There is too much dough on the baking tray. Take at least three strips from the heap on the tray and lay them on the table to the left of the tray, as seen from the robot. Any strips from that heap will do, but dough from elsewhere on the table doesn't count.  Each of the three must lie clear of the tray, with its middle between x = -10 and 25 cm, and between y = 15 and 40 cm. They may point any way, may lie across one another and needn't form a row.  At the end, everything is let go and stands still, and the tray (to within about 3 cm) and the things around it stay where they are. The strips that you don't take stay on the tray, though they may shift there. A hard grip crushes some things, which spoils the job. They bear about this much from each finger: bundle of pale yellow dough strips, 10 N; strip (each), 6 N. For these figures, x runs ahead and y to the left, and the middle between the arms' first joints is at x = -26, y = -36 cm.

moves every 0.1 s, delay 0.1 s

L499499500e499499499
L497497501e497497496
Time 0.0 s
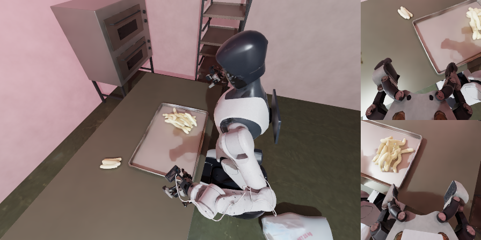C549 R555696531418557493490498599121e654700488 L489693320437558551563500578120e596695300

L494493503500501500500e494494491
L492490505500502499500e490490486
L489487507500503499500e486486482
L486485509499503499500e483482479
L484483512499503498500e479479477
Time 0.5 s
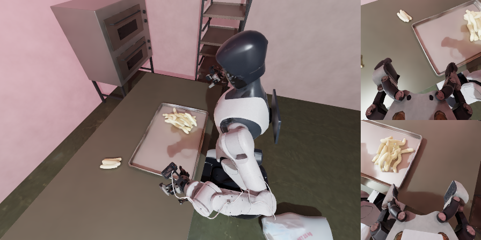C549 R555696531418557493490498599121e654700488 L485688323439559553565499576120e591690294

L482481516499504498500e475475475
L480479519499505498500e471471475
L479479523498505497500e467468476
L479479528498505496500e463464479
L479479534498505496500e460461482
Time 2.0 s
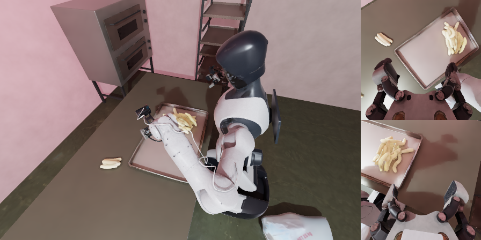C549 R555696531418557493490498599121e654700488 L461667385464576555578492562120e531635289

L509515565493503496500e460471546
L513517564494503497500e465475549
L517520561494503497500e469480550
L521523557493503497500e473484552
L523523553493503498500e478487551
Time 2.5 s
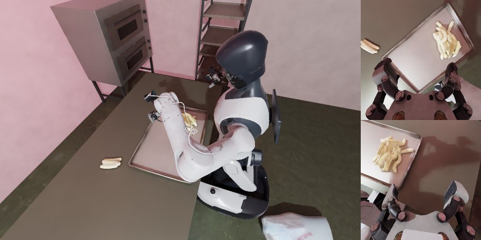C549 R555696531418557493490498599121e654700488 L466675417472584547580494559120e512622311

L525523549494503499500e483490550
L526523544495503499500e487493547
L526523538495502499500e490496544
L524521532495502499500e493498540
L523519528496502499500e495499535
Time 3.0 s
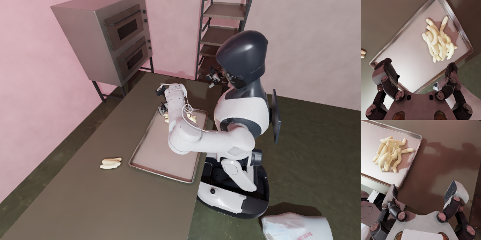C549 R555696531418557493490498599121e654700488 L479686439476588540583498556120e504618334

L520516523496501500500e497500530
L517513517497501500500e498500524
L513509512e499500516
L506505507499501500500e500500509
L502503503e500501505
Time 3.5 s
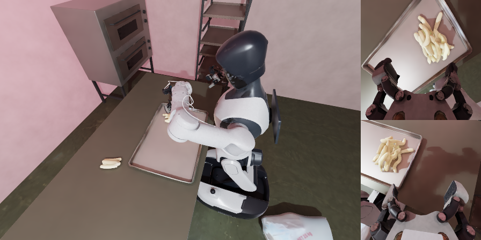C549 R555696531418557493490498599121e654700488 L487692448477590536584500555120e503618346

hold
hold
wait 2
L505503512500498500500e501499513
L518511538501495500500e505499542
L530520555500494500500e510500564
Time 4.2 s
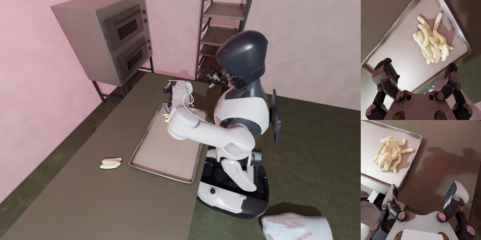C549 R555696531418557493490498599121e654700488 L489694453476590536582500557120e503618351

L528520545499495501500e512502556
L513510520e507502527
L501502504
L498500499
hold
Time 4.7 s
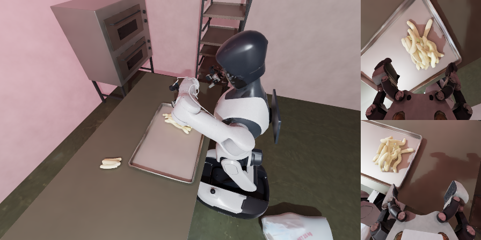C549 R555696531418557493490498599121e654700488 L497699467474590534579500561120e506618369

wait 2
L503505500499500499500e501500503
L513518503498500497500e503502511
L526533506497500496500e507504521
L536546505496500495500e510506529
L538553500495498496500e512508532
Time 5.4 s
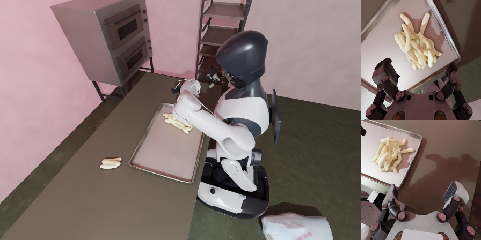C549 R555696531418557493490498599121e654700488 L504708468478592532578498562120e508619374

L535553495494497497500e514509532
L530548492494497498500e514509530
L521538492495498500500e513508523
L512524493496499501500e509505515
L505510497e504502506
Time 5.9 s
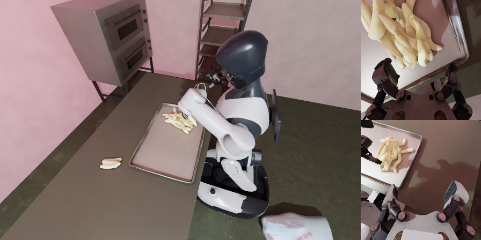C549 R555696531418557493490498599121e654700488 L519730466480595523575500566120e514623388

L501502500
hold
hold
hold
L500501501500501500460
L500503502501501500460
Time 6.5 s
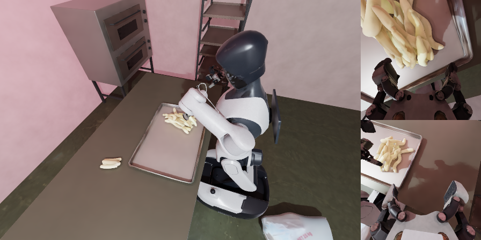C549 R555696531418557493490498599121e654700488 L519732466480596522575501566115e515623389

L500504502500502499460
L500505501500502499460
L499503501500502500460
L499504501500502500472
L499504502500502500488
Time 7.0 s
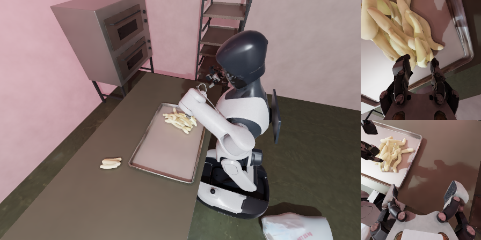C549 R555696531418557493490498599121e654700488 L519733466481596523577500564043e515624390

L499504502
L500504501500502500500
L500504501
L500504500
L500504501
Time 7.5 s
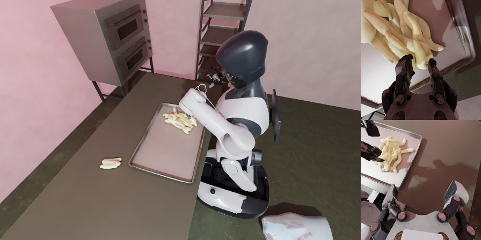C549 R555696531418557493490498599121e654700488 L519735467482596523578500562036e515625390

L499504501
L499504502
L499504501
L499504501e496508499
L499505501e495508499
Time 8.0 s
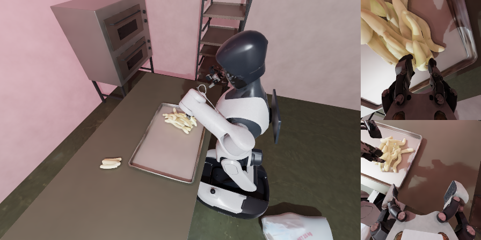C549 R555696531418557493490498599121e654700488 L519737467481596523579500562036e515627391

L500505501
L500504502
L499503501
hold
hold
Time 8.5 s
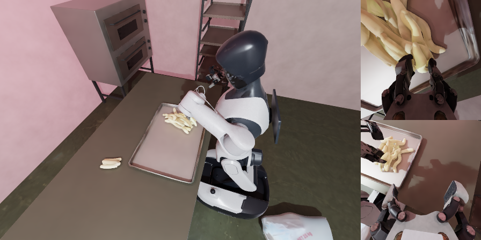C549 R555696531418557493490498599121e654700488 L519739468482596523578500562036e514629391

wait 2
L500500501500500500495
L500500501500500500495
L500500500500500500495
L500500500500500500495
L500500500500500500495
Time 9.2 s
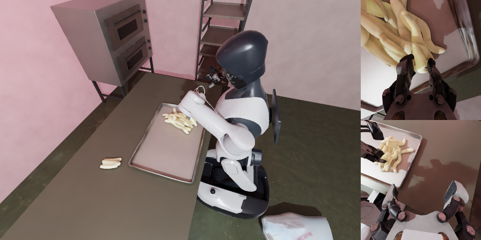C549 R555696531418557493490498599121e654700488 L519739468482596523579500562031e514629391

L500500499500500500495
L500500499500500500495
L499500500500500500495
L499500500500500500495
L500500500500500500495
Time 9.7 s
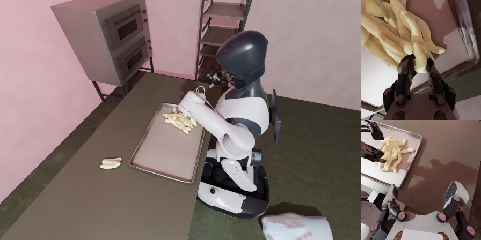C549 R555696531418557493490498599121e654700488 L519739468482596523579500562027e514629391

L500495500500500500508
L500490500
L500478501
L501470501
L500456502
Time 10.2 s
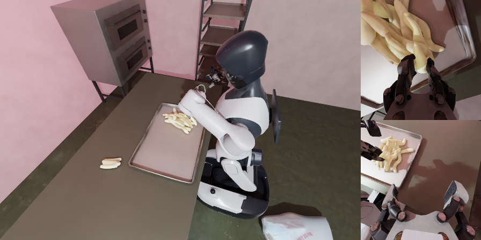C549 R555696531418557493490498599121e654700488 L518734468482596523579500562026e514626390

L501448501
L500464502
L501487502
L503500500
L502500500
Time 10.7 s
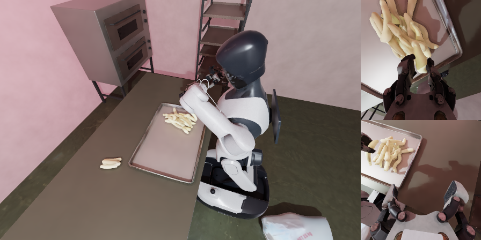C549 R555696531418557493490498599121e654700488 L518719468482596523579500562026e516616385

L502500500
L502500500
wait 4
L493500498500499500500e498500497
L472499494501495499500e493499490
L440498485502490498500e486499479
L409497471502484497500e481499468
L387497452503479497500e477501458
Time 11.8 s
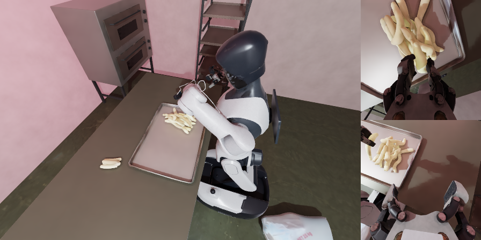C549 R555696531418557493490498599121e654700488 L504718464483596523573497568026e513616380

L372499427503476497500e476503448
L367503396502475496500e478506440
L418504427500484498500e487504462
L424508408500483498500e490507458
L421514368500480495500e491511443
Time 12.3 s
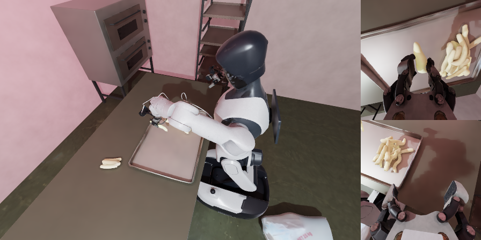C549 R555696531418557493490498599121e654700488 L453719428482596521546490588026e504618356

L432511386498481498500e494509454
L456515377498483496500e498510455
L470521341499482493500e503515442
L474518363496482496500e503512452
L501521369496485494500e507514457
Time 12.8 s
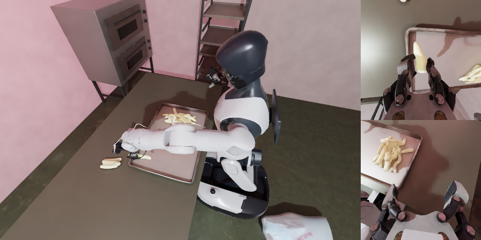C549 R555696531418557493490498599121e654700488 L428726361485598513515489598026e503623332

L522523347497486492500e513517449
L521521369495485494500e512514458
L538519387495488492500e514514464
L555517380497489490500e518516461
L547516400495490492500e515514469
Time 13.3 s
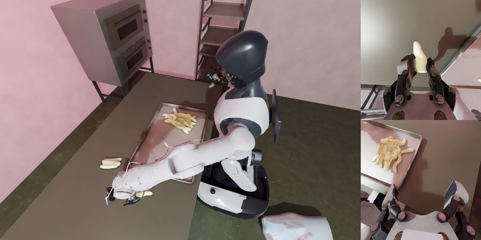C549 R555696531418557493490498599121e654700488 L440735302495600507495493600026e508630313

L550513422496492493500e515511475
L554509427498494493500e517510476
L565512420497491490500e518513474
L540506454498495494500e511508486
L514501482e505502495
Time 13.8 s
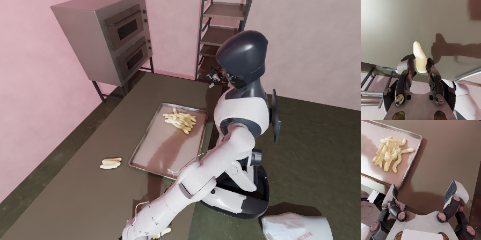C549 R555696531418557493490498599121e654700488 L468742262509600502480500598026e516636299

L503500495
hold
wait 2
L500507499e499505500
L500522499e497517500
L502526500e497520500
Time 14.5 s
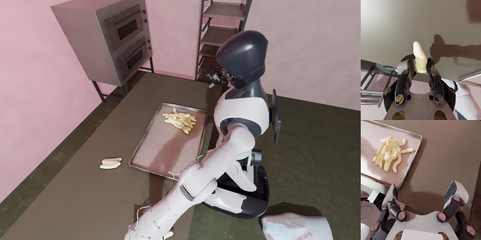C549 R555696531418557493490498599121e654700488 L469744260509600502480500598026e517638298

L503516499e498512500
L501505499
hold
hold
hold
